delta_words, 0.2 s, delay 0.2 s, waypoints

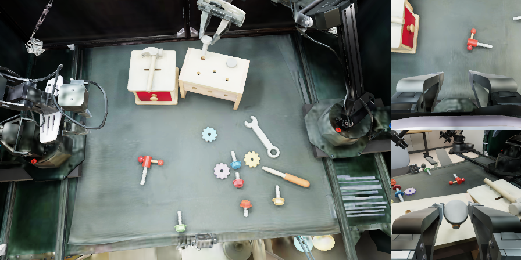R 35 627 513, -45 22 -87, -89 0 46, 30. L -276 594 225, 42 91 3, 8 -1 -100, 36. Camera 825, 0 94 33, 100 0 0

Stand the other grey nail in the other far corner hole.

R left 3 down 6 near 4 tipnear 1 close 10 L right 1 ccw 1 open 1
